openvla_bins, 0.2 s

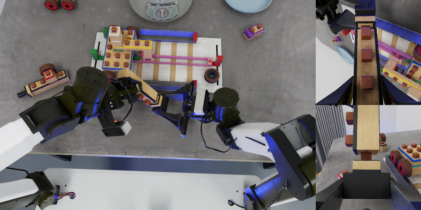R 11 -2 723, -97 -14 19, 21 -89 41, 51. L -62 -50 641, 54 -31 79, -80 12 59, 31. Camera 795, -1 -35 -94

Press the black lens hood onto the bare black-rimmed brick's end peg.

127 127 127 128 128 128 31 128 128 128 128 128 128 0
